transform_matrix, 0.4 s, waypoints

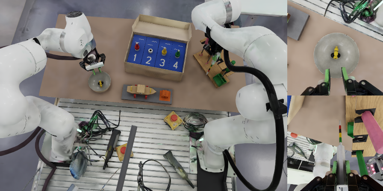R 359 -350 229, -40 -26 -88, 54 -84 0, 19. L 297 253 104, -26 -14 -96, -49 87 0, 24. Camera -248 -25 1162, 37 1 -93, 8 -100 1
right matrix: 0.737 0.542 -0.404 0.359 0.478 -0.840 -0.257 -0.350 -0.478 -0.004 -0.878 0.229; gripper: 0.019
left matrix: -0.831 -0.494 -0.256 0.297 -0.472 0.870 -0.144 0.253 0.294 0.001 -0.956 0.104; gripper: 0.024

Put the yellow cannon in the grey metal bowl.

right matrix: 0.730 0.555 -0.399 0.360 0.488 -0.832 -0.264 -0.350 -0.478 -0.002 -0.878 0.216; gripper: 0.000
left matrix: -0.830 -0.495 -0.256 0.297 -0.474 0.869 -0.144 0.254 0.294 0.002 -0.956 0.104; gripper: 0.023
